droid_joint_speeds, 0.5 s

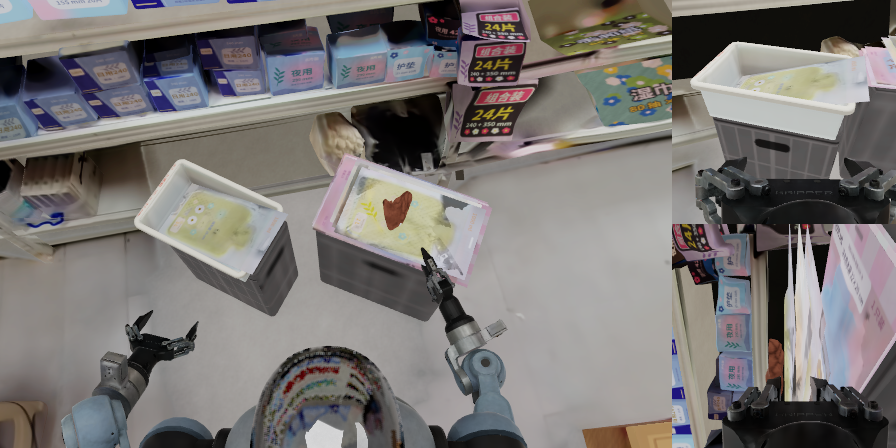R joints -88 72 35 101 100 -22 -19, 444 -216 521, 93 38 0, 0 0 -100, 32. L joints 108 -79 -73 -135 -16 34 42, 293 339 562, 78 -21 -60, -24 -97 2, 104. Camera 26 -8 1676, 40 0 -92, -1 -100 0

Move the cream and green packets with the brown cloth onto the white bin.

[0.05, -0.07, -0.09, -0.02, 0.06, 0.09, 0.01, 0.73, 0.00, 0.00, 0.00, 0.00, 0.00, 0.00, 0.00, 0.00]
